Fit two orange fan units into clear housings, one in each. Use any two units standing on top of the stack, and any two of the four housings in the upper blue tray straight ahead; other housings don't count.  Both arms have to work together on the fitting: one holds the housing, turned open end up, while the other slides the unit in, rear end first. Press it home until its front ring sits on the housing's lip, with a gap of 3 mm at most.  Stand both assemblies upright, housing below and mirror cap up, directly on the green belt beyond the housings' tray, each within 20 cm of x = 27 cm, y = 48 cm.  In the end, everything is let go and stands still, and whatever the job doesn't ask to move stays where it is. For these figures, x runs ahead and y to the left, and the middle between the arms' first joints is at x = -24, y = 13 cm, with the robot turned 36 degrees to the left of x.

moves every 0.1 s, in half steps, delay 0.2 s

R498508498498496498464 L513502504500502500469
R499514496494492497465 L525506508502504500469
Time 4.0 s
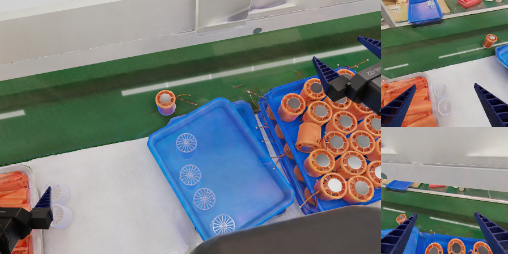C568 R569625342455526586589501546104e615637228 L417660282501560580600500499104e429631164

R500532490487482494479 L560512519504508499481
R498546486484474489500 L585518525504510499500
R501560482480470484500 L614522534507514497500
R500568478477466482500 L625526538509516497500
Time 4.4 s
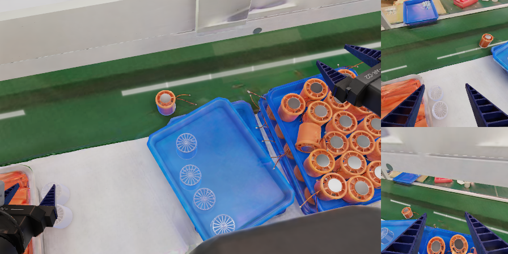C568 R568628341449530581585501553069e618634229 L422662283502559581600501497073e431633165

R497570481478464478500 L631526539509516497500
R497568483479462478500 L632526537507516497500
R495568485481462478500 L632530537507518497500
R496568489482464476500 L628536537507518497500
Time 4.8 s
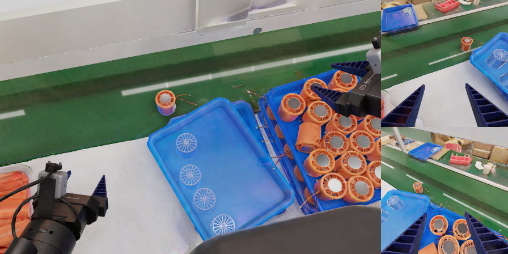C568 R567643336436551557566500575069e626625237 L449668292511554583599501486073e443643171

R493560493486466477500 L626542536507516495500e531520530
R493550495489470480500 L624546536505514495500e521516532
R494534497492480486500 L611546530504514499500
R496520499495488491500 L601538526504514499500
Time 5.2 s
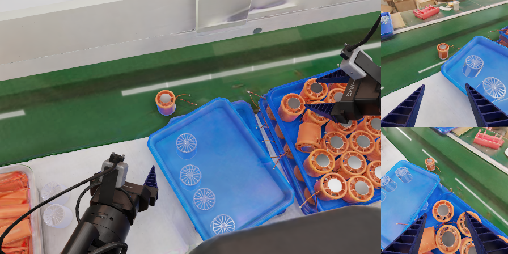C568 R566655333434566535546499589069e626619248 L471674299520550584597500476073e452648176

R500510500499494496500 L568528518502510498500e501510527
L541516511e482506523
L517508505
L510502502
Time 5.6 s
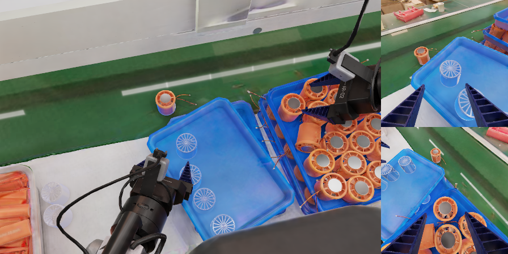C568 R565660333435572526536500593069e625618253 L491681304528547584595499468073e457651182

hold
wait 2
R498508500 L503506507
R494518501 L506510511
R487532504 L514520525e487506530
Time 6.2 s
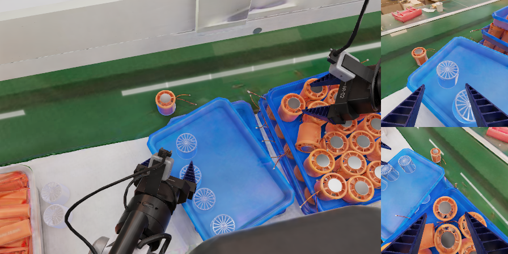C568 R565660333435572525536500593069e625618253 L493683305529547583595500467073e455651185

R483542505 L520530536e486508544
R483540505 L523536541
R483534505 L523536543
R487520506 L516526533
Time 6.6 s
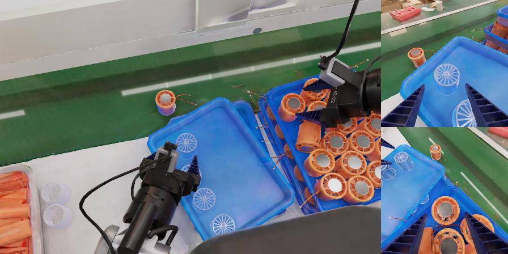C568 R563667333436572525536500593069e623621253 L496687311529547584595500467073e454653191

R491510503 L510518526e484502534
R497502504 L503510517e475500528
L505506509
R498500502500500500460 L504502503500502500460
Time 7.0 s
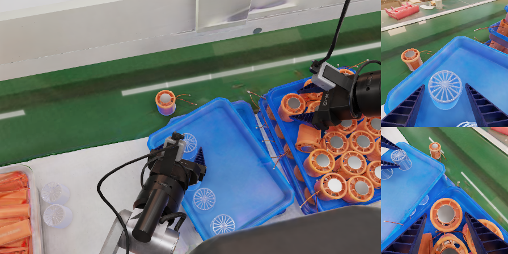C568 R561671334436572525536500593069e621623254 L499692317529547583595499468073e455654198

R498500502500500500460 L500500500500502500460
R498500502500500500460 L500500500502500500460
R498500500500500500460 L500500500500500500460
R498500500500500502460 L500502498498500500460
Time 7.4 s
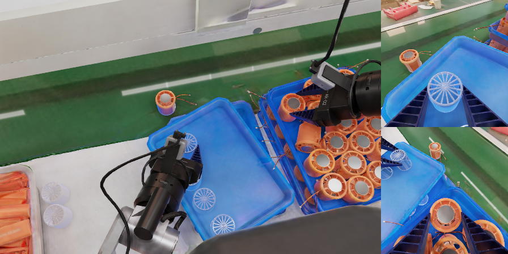C568 R561671334436572525536500593054e621623254 L499693318529547583594500467053e453654200

L498500500500500500460
hold
hold
hold
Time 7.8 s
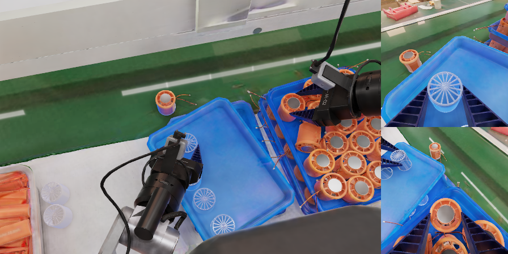C568 R561671334435572525536500593054e621623254 L500693318529547583594500467053e453654200

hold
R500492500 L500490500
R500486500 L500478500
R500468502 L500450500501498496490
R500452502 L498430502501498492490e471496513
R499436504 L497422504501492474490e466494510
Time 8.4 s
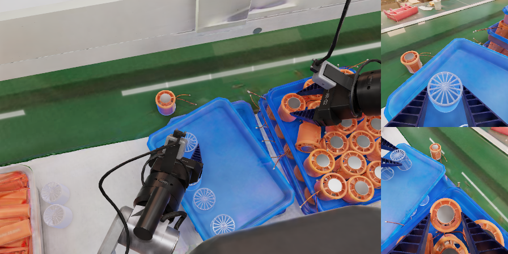C568 R561670334435572525536501593054e622622254 L500690318529547583594499467053e452653200

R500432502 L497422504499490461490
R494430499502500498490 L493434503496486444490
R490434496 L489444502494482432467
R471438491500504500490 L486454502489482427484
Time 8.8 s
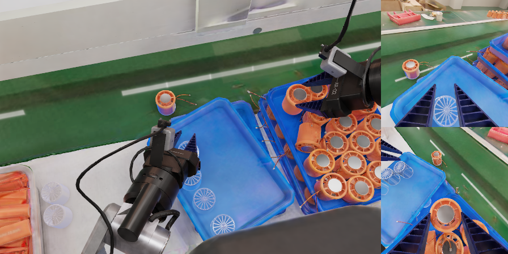C568 R561658334435572525537501593054e623618256 L500674318535541584593476473025e448653200

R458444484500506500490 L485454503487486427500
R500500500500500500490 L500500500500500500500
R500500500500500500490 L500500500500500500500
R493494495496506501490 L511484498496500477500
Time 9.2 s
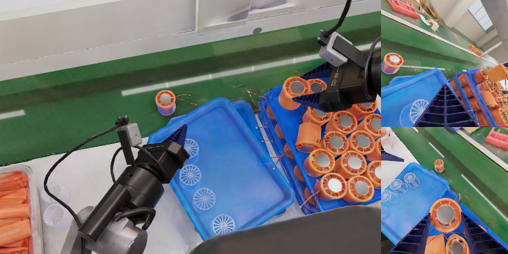C568 R556647332436572526539502592054e624614258 L498666318542529586576437485000e445652197

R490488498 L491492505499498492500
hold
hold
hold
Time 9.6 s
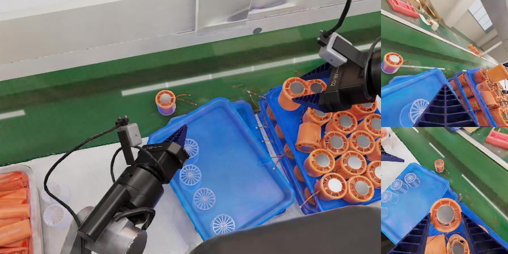C568 R556647331435572526540503592054e624614258 L498665318543528586573433485000e445652197

L499504496501500508540
L498510489501502516540
L501524474503506531540
L498536463504508545540
L498546451502512557528
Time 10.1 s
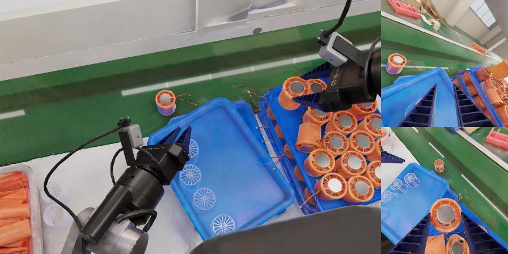C568 R556647332436572526540503592054e624614258 L498667317541531586579441484037e446652196

L500550445501516563514
L501546449500518557500e484494487
L500542455498518548500e481494495
L501526470498512534500
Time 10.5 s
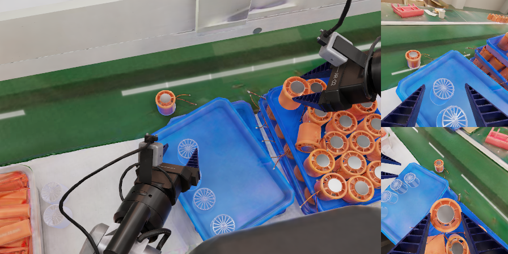C568 R556647332436572526540503592054e624614258 L496676307532546583594479475072e446651191

L503514482499508518500
L504506490501504508500
L501502496
L505500497
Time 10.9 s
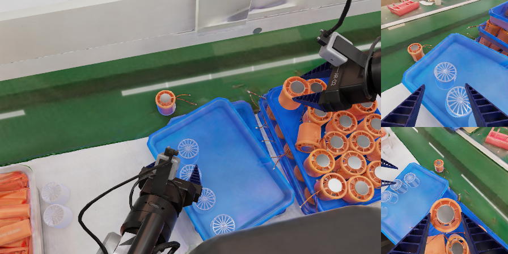C568 R556647332436572526540503592054e624614259 L496682302528553580595499468072e444651190

hold
Le493498505
Le493498505
hold
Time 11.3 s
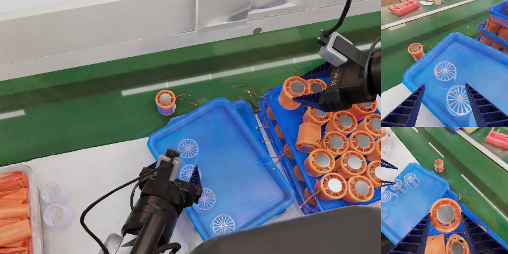C568 R556647332436572526540503592054e624614259 L496682302527553580595500468072e444651190

hold
hold
L503504507
L504510511
L508524524
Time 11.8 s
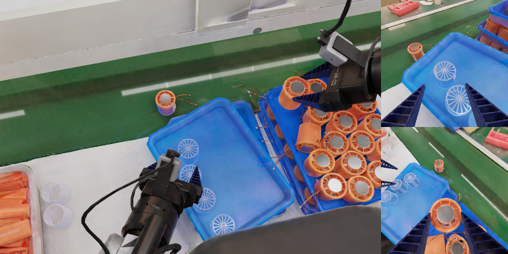C568 R556647332436572526540503592054e624614259 L496682302528553580595500467072e444651191

L512536535
L513540539498502500500
L513538541e505506543
L508528534
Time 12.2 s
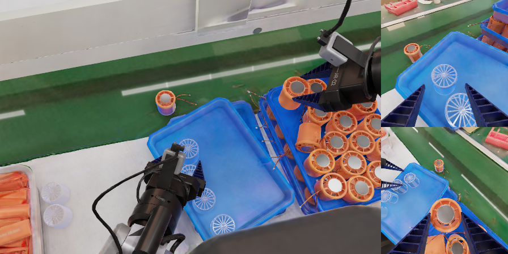C568 R556647332436572526540503592054e624614259 L498687307528553580594500467072e445652195

L508520524
L506512513
L505506509
L501504504500500500460e490498510
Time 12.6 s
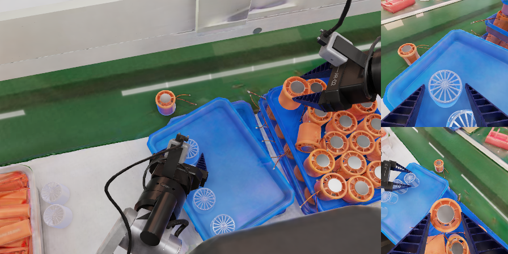C568 R556647332436572526540503592054e624614259 L500692313528553580594500466072e446652201

L502500502500500500460e488498508
L500500500500500500460
L500502498500500500460
L500502498500500500460
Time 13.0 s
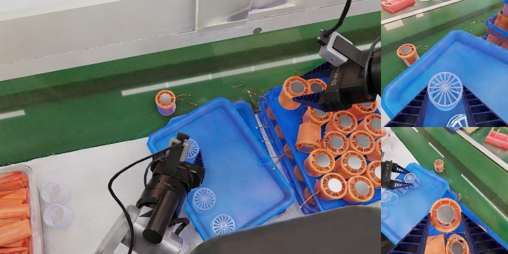C568 R556647332436572526540503592054e624614259 L501693314529553580594500466053e446652203

L500502498500500500460
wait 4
R494498497 L500490500
R490494496 L500478500
R479486492500502500490 L500450502501498494490
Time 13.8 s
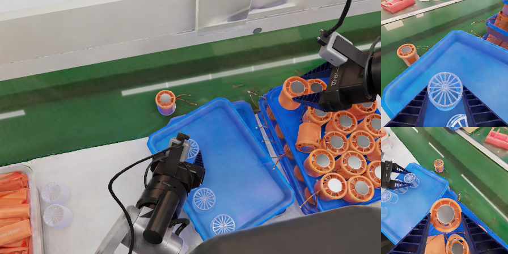C568 R556647332436572526540503591054e624614259 L500693314528553580594500467053e446652203

R470482489 L499428504502496490490
R458478483500502500490 L497418508503490474490
R454474482498504500490 L495420507501486460490e487496492
R452472481500504500490 L489436506498480445490e488496478
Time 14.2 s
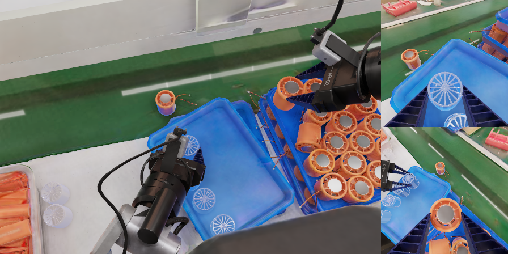C568 R551644330436572527542504590054e624614260 L501682314530552580595493469053e445652203

R454474482500504500490 L488442508496478430490
R455474480 L485452505493480426490
R455474480500502500490 L483454507491482425490
R453474480498504500490 L483462507489486427490
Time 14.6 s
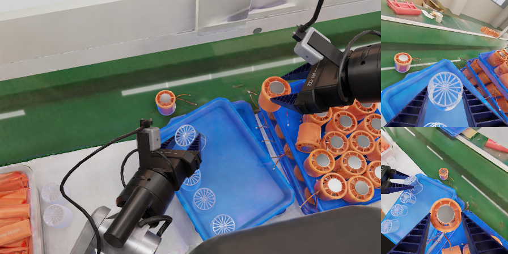C568 R542639327437572529546505589054e622612264 L500669315540538584585451482053e442651199

R451474479498504500490 L483468505488490429490
R452474481500504500490 L483476505484494428490
R453474480500502500490 L485480505482496428490
R453474480498502500490 L488480508482500432490e416458536
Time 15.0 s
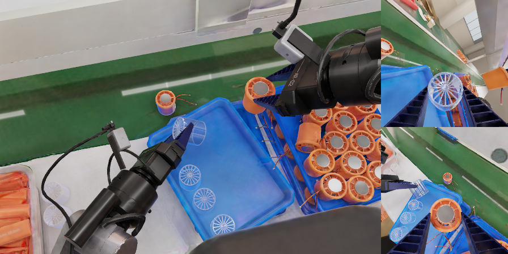C568 R532633323438572531550506586054e619610270 L498660316549520585546411495053e436648197

R452474481498504500490 L510478504486506441490
R472484487 L493492505489502461490
R472484487 L487500502484504463490
R481492491 L494496501487506467490
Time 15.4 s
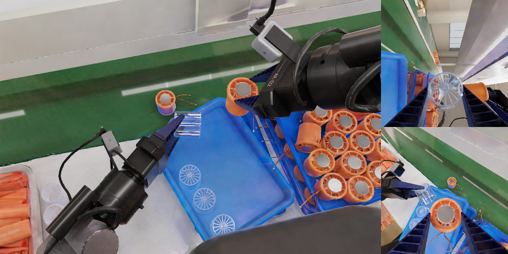C568 R523628320439573532553508584054e613608276 L497655317555505583499400506053e419638206

R472484487500502500490 L498486502487510457490
R462480483498506500490 L493480505479514437490
R451472479500504500490 L491480506476518431490
R456476482 L491478506474522430490
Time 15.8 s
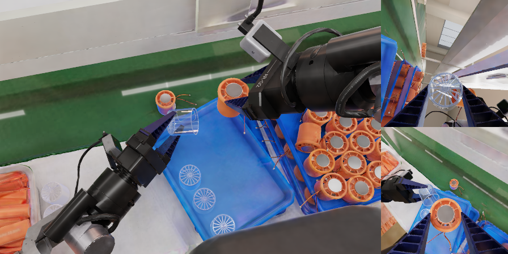C568 R518625318440573533555508583054e609606280 L495653317559495581467407519053e410627219

R462480485500502500490e475470524 L493480505473524432490
R475488490e489470514 L493478507473526434490
R487492494 L493480505471528436490
R493496495 L493482507473526445490
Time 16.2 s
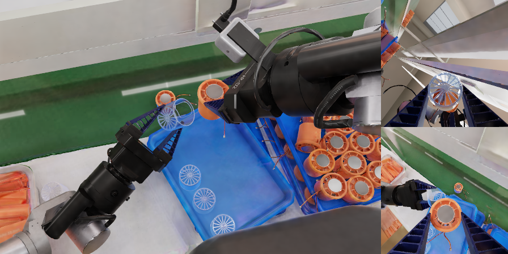C568 R510620315441573534558509581054e602601286 L493648318565478573431443544053e412624229

R496500497 L495484505478524453490
L495488505485518469490
Re508488499 L497492504491512482490
Re508488499 L500496502497504491490
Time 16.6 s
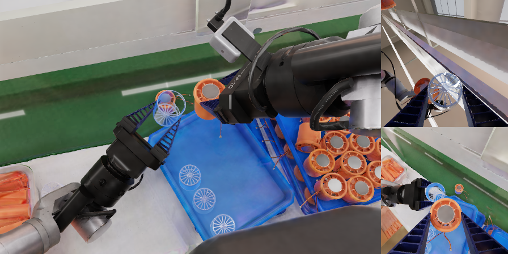C568 R509619314441573534558508581054e602599287 L491644318566465566426483565053e417626235

hold
hold
hold
hold
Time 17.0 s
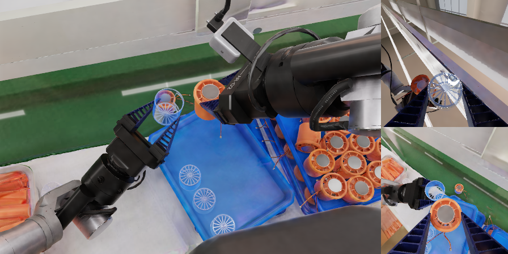C568 R509620314441573534557508581054e602598287 L491643319566463565427489568053e418627236

R485498503
R470498507
R449498513498500500490
R436498517
R440500516
